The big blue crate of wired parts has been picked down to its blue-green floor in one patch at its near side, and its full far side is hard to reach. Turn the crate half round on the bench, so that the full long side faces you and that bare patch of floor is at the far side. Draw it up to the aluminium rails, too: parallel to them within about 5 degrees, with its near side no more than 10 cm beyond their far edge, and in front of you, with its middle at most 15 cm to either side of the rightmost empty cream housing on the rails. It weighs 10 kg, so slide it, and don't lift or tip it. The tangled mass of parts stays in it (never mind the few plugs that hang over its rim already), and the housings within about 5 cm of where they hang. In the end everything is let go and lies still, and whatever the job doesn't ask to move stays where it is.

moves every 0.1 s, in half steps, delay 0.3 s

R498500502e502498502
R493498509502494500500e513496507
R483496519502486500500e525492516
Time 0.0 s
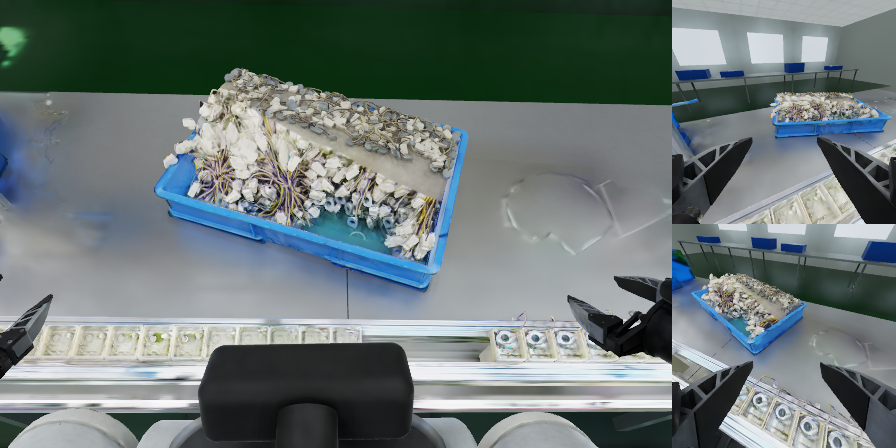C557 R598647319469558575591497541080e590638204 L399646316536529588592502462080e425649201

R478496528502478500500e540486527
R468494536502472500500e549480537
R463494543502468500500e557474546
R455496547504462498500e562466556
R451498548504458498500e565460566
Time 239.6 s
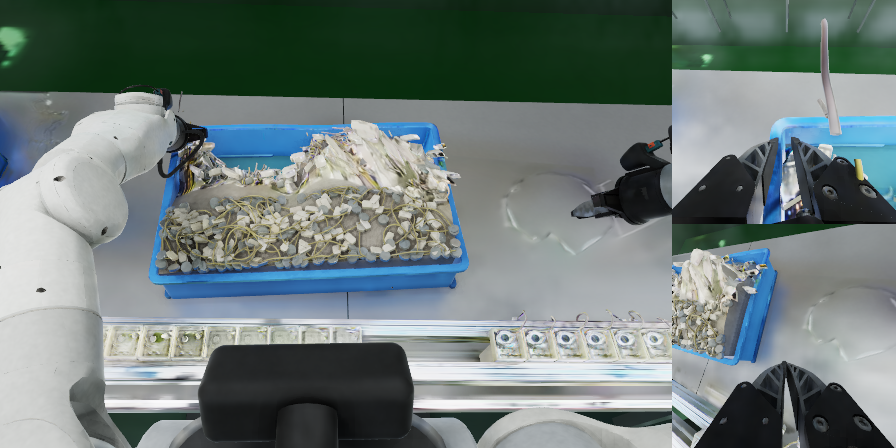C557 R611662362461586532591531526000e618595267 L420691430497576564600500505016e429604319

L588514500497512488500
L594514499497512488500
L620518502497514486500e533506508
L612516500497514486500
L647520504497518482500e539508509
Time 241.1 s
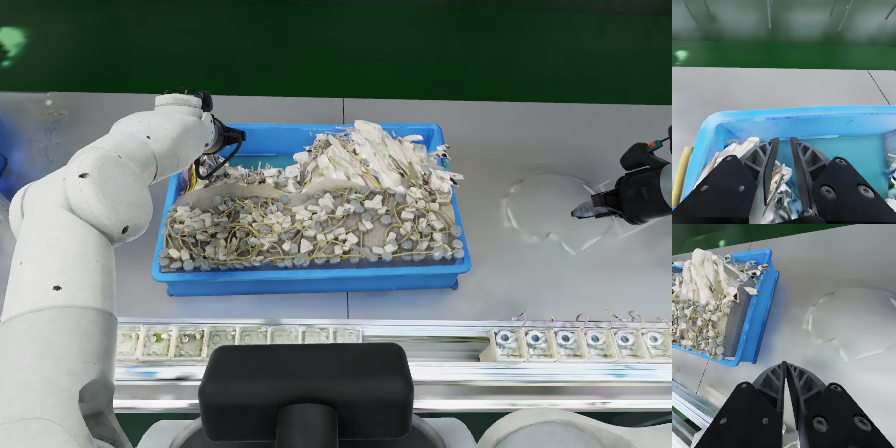C557 R611662362461586532591531526000e618595267 L441693430507577563600494496014e435604321

L518500499500502500500
L516502499
L514500499
L514500499
L514500499
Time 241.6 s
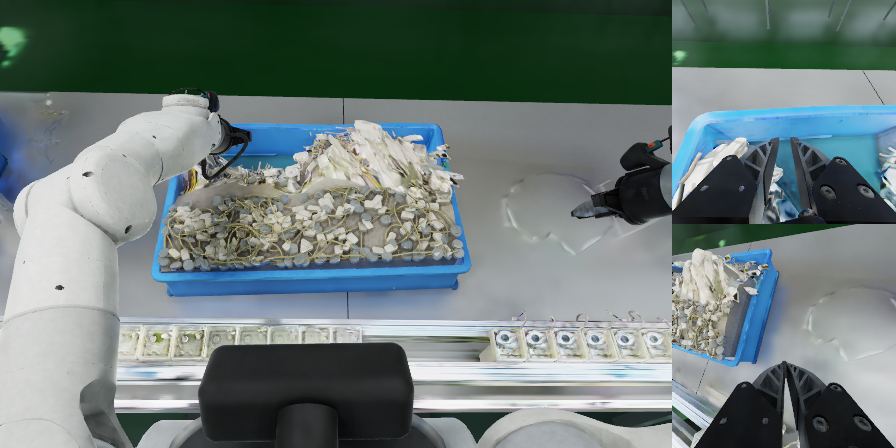C557 R611662362461586532591531526000e618595267 L446692430508577563600494495014e437604321

L516500501500502502500
L514500501
L514500501
L512500501
L512500501502500500500
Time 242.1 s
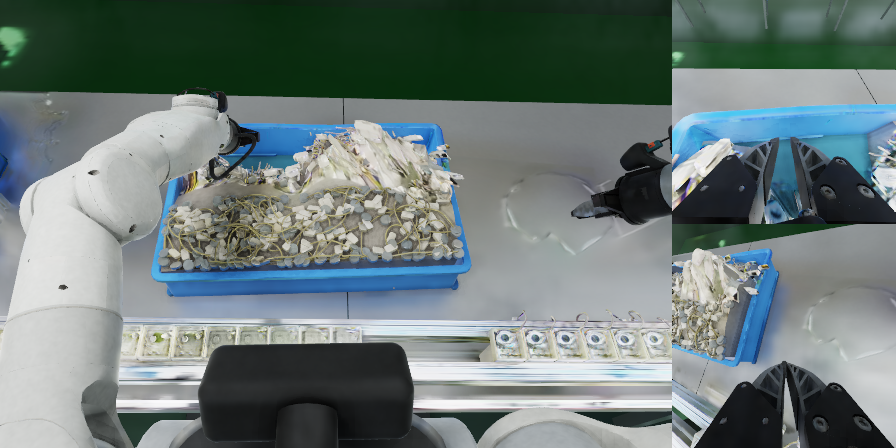C557 R611662362461586532591531526000e618595267 L450692430508577563600494494014e438603321

L510500501
L512502499
L508502499
L506502498
L504502498
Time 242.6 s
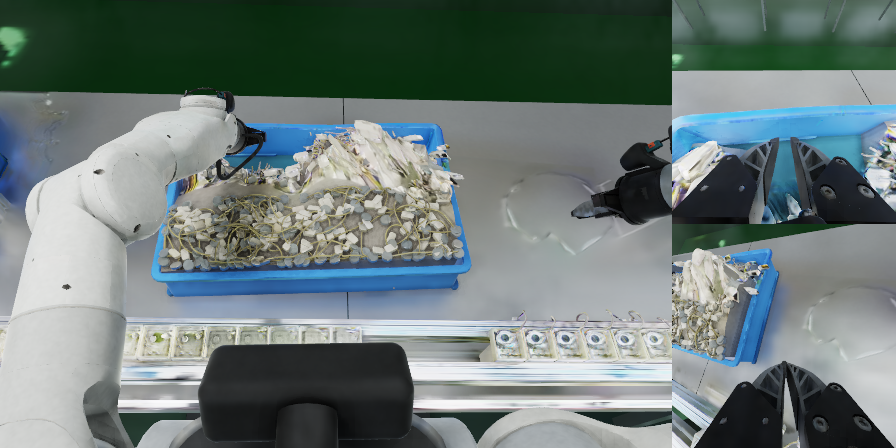C557 R611662362461586532591531526000e618595267 L453692430508577564600494493014e439603322

L506502498
L500500500
L500500500
hold
hold
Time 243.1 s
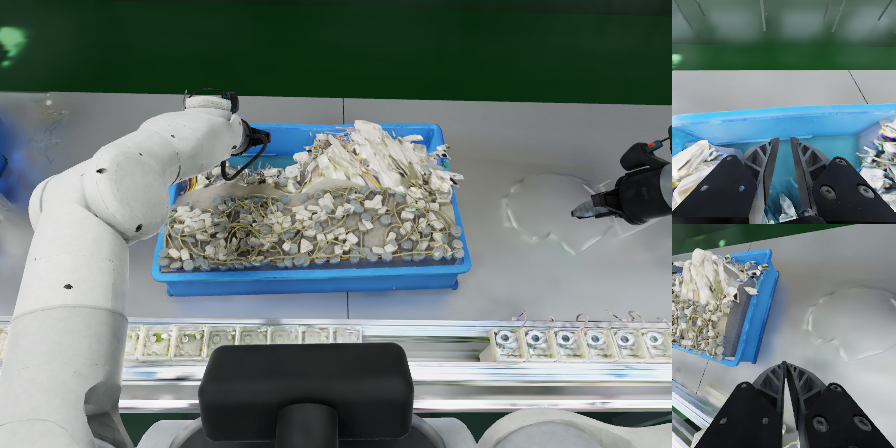C557 R611662362461586532591531526000e618595267 L455692430509577564600494493014e440603322

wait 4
L499492508500500500514
L497484514
L484460507506498500494
L472442498512498501487
L442434472512496501510
L418440448510494503516
